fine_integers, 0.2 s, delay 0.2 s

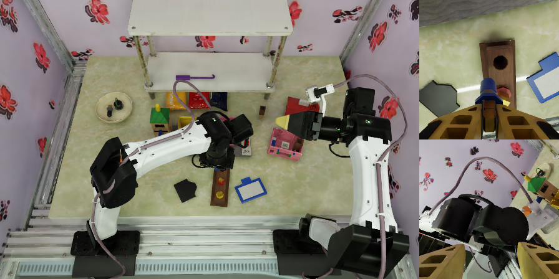R 224 -183 348, 26 96 -11, 52 -24 -82, 41. L 213 -33 125, 12 -4 -99, -21 -98 1, 10. Camera -166 -4 952, 49 -1 -87, -1 -100 0
22363,-18325,34780,-17003,-2909,-6437,4127,21324,-3333,12463,30923,-3238,1983,969

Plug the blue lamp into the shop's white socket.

22346,-18316,34808,-16991,-2912,-6436,4002,22002,-3231,17603,28026,-5375,7410,0
